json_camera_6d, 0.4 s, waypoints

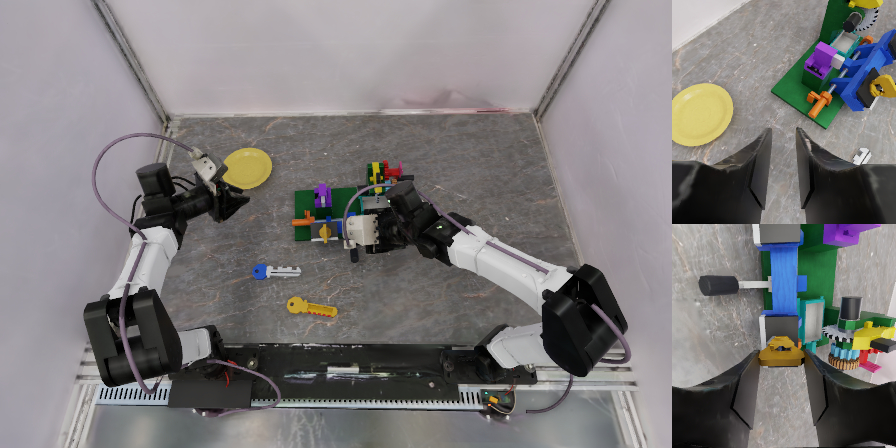R 104 10 943, -52 -1 86, -5 -100 -4, 43. L -216 -68 931, 74 -41 54, 65 66 -39, 23. Camera 962, -3 -48 -88
{"right": {"position": [0.104, 0.010, 0.943], "rotation": [-0.855, 0.060, -0.514, -0.048, -0.998, -0.037], "gripper": 0.043}, "left": {"position": [-0.216, -0.068, 0.931], "rotation": [0.194, -0.636, -0.747, 0.645, 0.656, -0.392], "gripper": 0.023}}

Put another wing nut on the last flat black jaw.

{"right": {"position": [0.107, 0.015, 0.936], "rotation": [-0.866, 0.061, -0.497, -0.057, -0.998, -0.023], "gripper": 0.000}, "left": {"position": [-0.216, -0.068, 0.930], "rotation": [0.194, -0.636, -0.747, 0.645, 0.657, -0.391], "gripper": 0.023}}
